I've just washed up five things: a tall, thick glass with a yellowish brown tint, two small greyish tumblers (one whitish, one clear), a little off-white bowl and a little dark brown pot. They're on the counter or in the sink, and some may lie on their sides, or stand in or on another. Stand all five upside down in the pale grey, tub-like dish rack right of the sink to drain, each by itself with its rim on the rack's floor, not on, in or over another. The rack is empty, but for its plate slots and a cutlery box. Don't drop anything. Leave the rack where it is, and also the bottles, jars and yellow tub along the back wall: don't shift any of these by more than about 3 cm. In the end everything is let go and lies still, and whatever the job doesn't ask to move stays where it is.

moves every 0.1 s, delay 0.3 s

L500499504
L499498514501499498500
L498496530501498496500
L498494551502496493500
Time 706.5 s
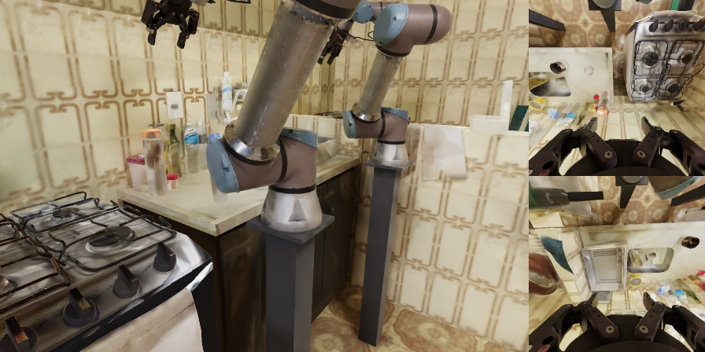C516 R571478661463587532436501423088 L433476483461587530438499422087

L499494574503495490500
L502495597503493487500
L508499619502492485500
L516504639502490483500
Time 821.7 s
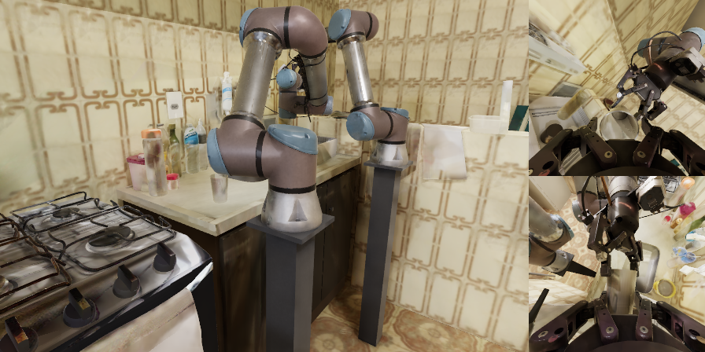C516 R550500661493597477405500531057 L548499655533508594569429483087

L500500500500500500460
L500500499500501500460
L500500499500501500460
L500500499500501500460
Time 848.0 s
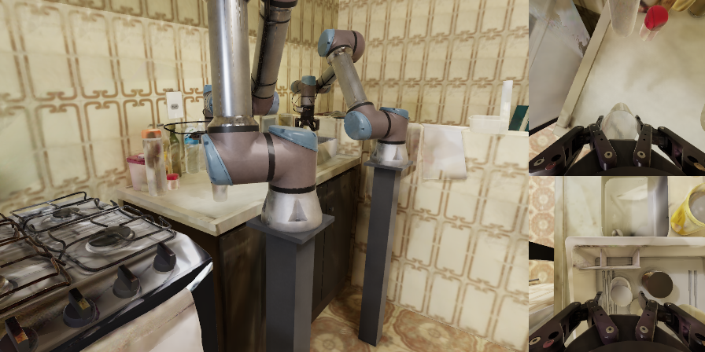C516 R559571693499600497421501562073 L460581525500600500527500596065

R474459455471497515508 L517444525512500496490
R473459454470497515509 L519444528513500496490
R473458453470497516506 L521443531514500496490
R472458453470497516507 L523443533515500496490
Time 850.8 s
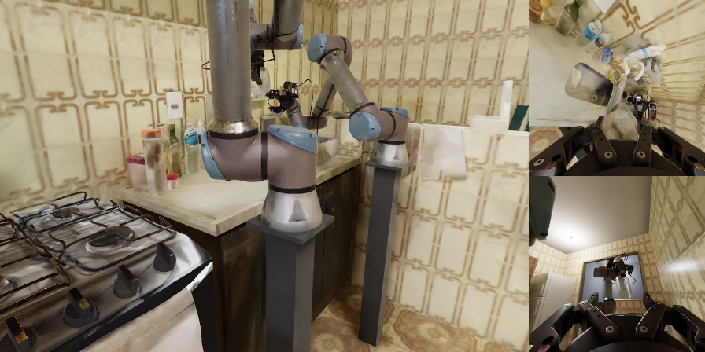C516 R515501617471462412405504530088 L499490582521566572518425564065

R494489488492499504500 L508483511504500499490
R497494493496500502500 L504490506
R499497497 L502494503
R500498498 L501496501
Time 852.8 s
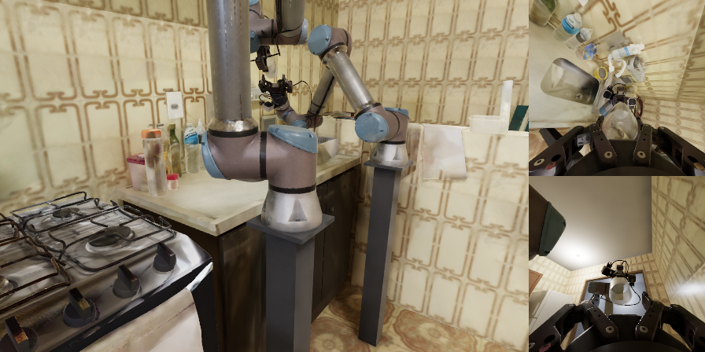C516 R509488603478443421404499527082 L505479589523558578516418556065

R495488483
R497493489500500500460
R498496494500500500460
R499498497500500500460
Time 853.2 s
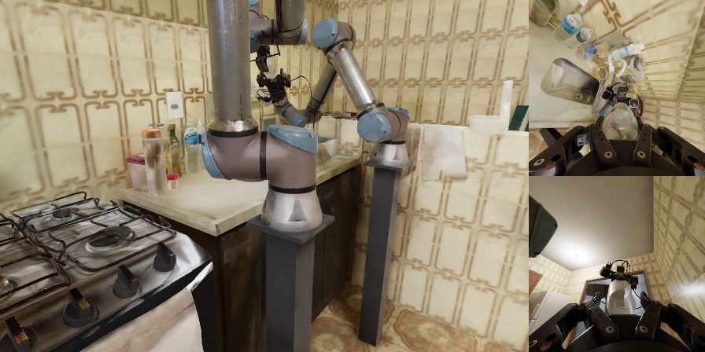C516 R507483597479443421404499526080 L505479589523558578516418556065

hold
R499500499500500500460
R500500499500500500460
R500500499500500500460
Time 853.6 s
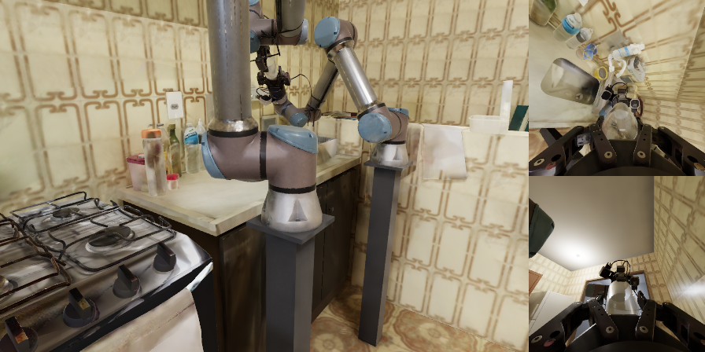C516 R507481595479443421404499526069 L505479589523558578516418556065

R500500499500500500460
hold
hold
hold
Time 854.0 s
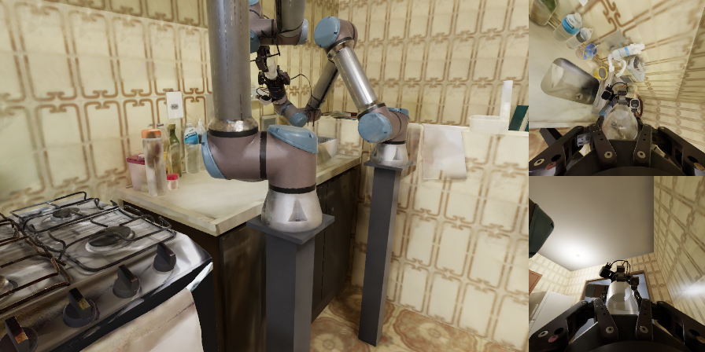C516 R507481595479442421404499526057 L505479589523558578516418556065

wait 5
L500500500500500500523
L500500500500500500523
L500500500500500500523
L500500500500500500523
L500500500500500500520
L500500500500500500505
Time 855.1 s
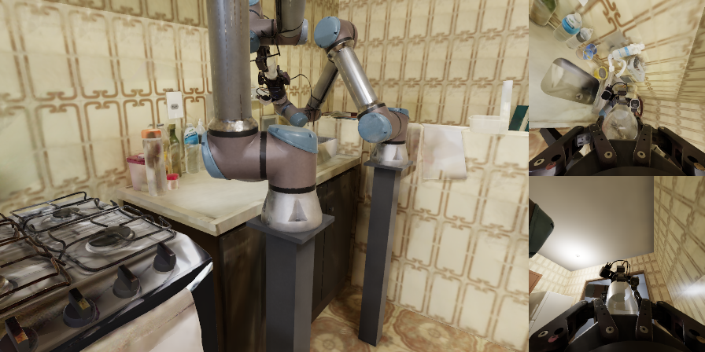C516 R507481595479442421404499526057 L505479589523558578516418556065

hold
hold
hold
hold
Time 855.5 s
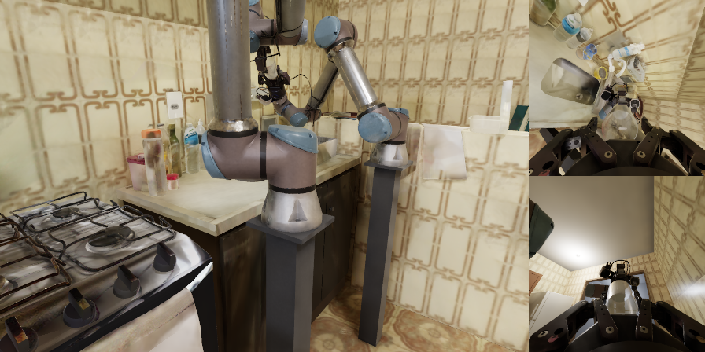C516 R507481595479442421404499526057 L505479589523558578516418556087

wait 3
L498496495
L497491489
L493478475
L489466462
L488462459
L488462459
L491470470
L494480480
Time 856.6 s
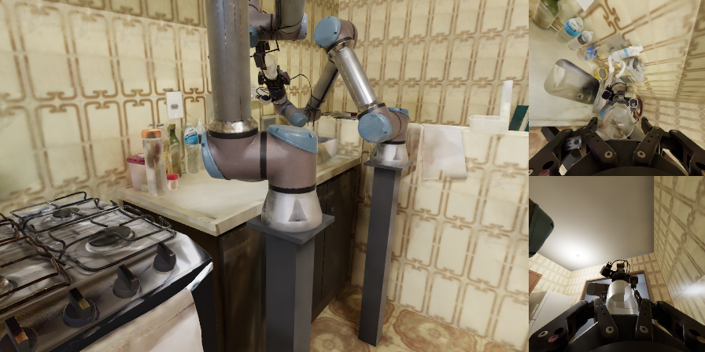C516 R507481595479443421404499526057 L504476586523558578516418556087

L497488489
L499494494
L499496497
L500498499
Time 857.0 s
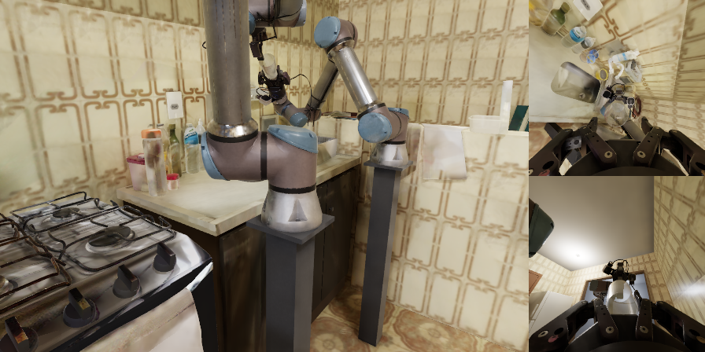C516 R507481595479443421404499526057 L501468577523558578516418556087

hold
hold
hold
hold
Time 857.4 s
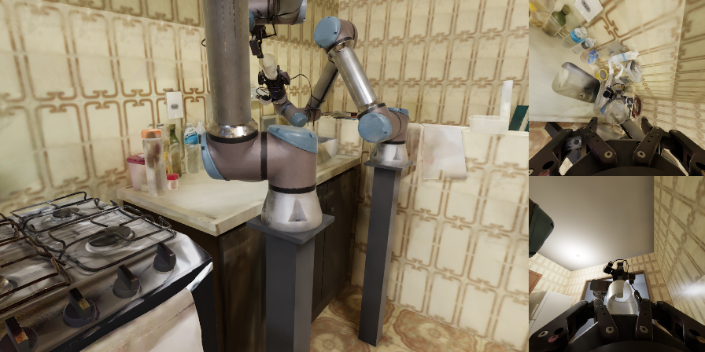C516 R507481595479443421404499526057 L501467575523558578516418556087

R501499501
R505496504502499502490
R512492508504497504490
R521488512507495506490
R531485516510492508490
R541486519515490509490
R550489521520488510490
R558496523525486510490
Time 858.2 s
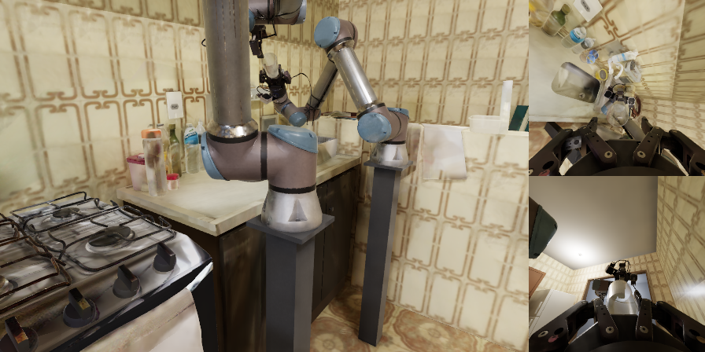C516 R509480596482444419403496524057 L501467576523558578516418556087

R565506525531485508490
R569520528537485506490
R570535532544487502490
R569551539550489498490
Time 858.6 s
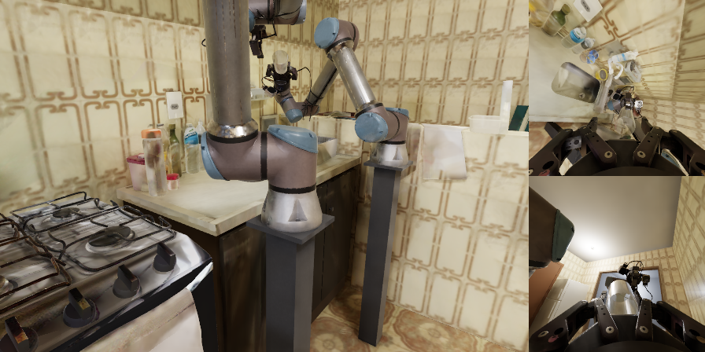C516 R520477601494456411402485514057 L501467576523558578516418556087

R566566549555493494490
R561579562560498490490
R555588577563504486490
R550592593565511483490
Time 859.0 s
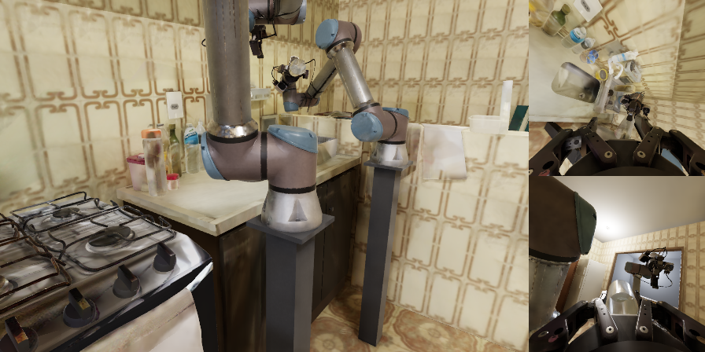C516 R537483608507488401402480496057 L501467576523558578516418556087

R536571577551511486490
R533569590551516485490
R531565602551520484490
R533563620555526483490
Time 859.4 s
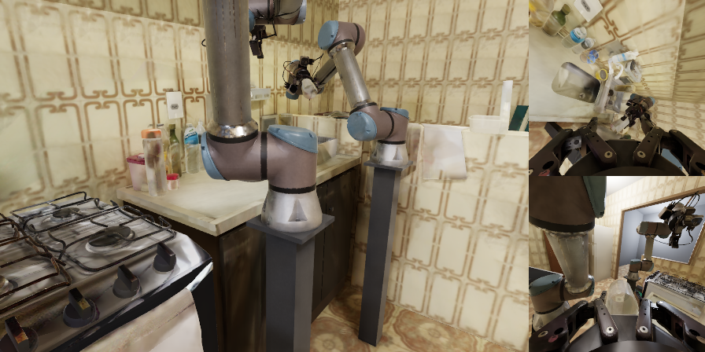C516 R551503625508537407401494489057 L501467576523558578516418556087

R526548599544522487490
R528542609544525487490
R531533614543528488490
R534527623545531489490
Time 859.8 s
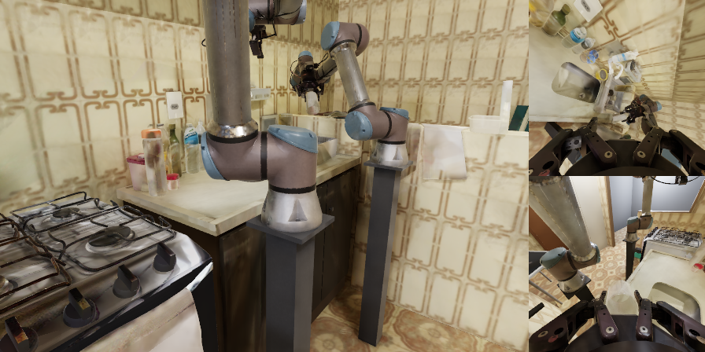C516 R559520647503572430400509505057 L501467576523558578516418556087

R528518598535525492490
R529511597534526493490
R529504591531525494490
R529500587529524495490
